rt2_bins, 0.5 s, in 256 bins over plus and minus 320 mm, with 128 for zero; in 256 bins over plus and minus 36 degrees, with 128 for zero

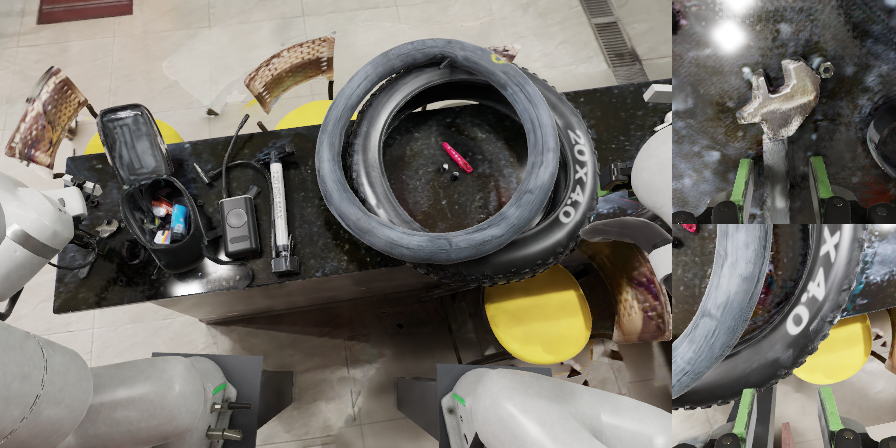R 356 -453 295, 17 0 -99, -1 -100 0, 44. L 305 576 21, 1 0 -100, -26 -97 0, 41. Camera 67 -5 907, 33 3 -94, 4 -100 -1

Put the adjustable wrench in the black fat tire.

0 128 128 128 128 128 128 131 128 128 127 128 128 128 139
